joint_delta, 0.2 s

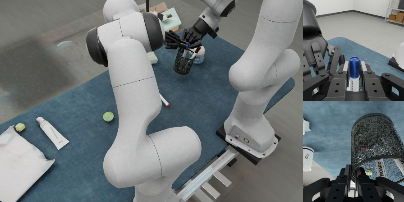R joints -18 7 -12 -139 54 116 -15, 434 -329 163, 18 71 -68, -98 17 -8, 7. L joints -20 45 -18 -84 -55 95 78, 400 -290 220, -73 -60 -32, -65 76 7, 15. Camera -274 504 963, 51 -45 -74, -66 -75 0

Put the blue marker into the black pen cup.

R500500500500500500500493 L500504501503501500501516
